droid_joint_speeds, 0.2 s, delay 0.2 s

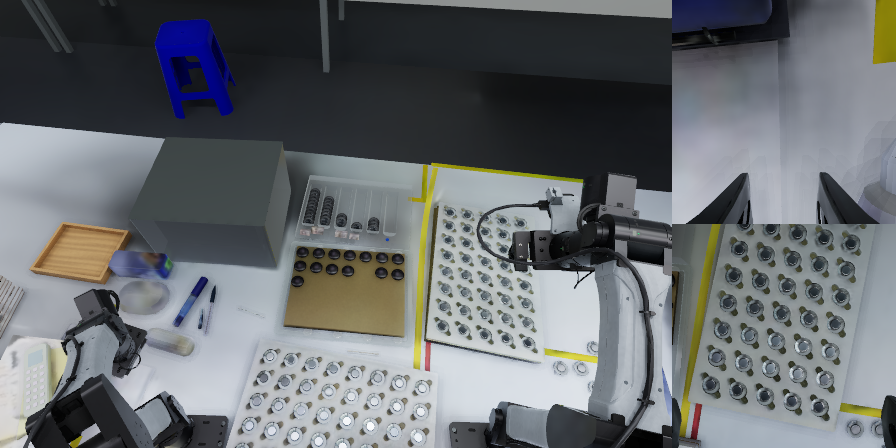R joints -12 78 97 -83 -6 -11, 279 -374 305, 45 2 -89, 2 -100 -1, 98. L joints 36 67 32 -41 -11 -39, 147 483 45, 7 29 -95, 97 -23 0, 34. Camera -102 -20 943, 57 3 -82, 3 -100 -2

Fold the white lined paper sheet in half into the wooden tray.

[0.00, 0.00, 0.00, 0.00, 0.00, 0.00, 0.00, 0.12, 0.10, -0.02, 0.13, 0.03, 0.11, 0.66]
